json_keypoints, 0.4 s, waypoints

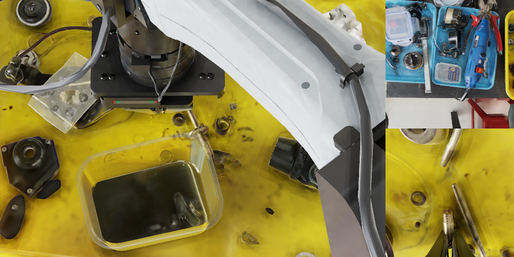R 362 4 13, -2 2 -100, 6 -100 -2, 7. L 276 351 304, 46 -2 -89, -2 -100 1, 98. Camera 55 -42 764, 35 2 -94, 4 -100 -1
{"right": {"points": [364.1, 1.8, 133.3, 361.0, 17.5, 13.6, 362.5, -9.6, 13.0]}, "left": {"points": [221.2, 352.8, 410.8, 275.1, 291.8, 304.6, 277.2, 410.0, 303.6]}}

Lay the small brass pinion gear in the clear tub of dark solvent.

{"right": {"points": [356.3, 4.0, 192.0, 354.0, 16.4, 72.3, 356.2, -3.5, 71.8]}, "left": {"points": [221.1, 352.7, 410.9, 275.0, 291.7, 304.8, 277.2, 409.9, 303.8]}}
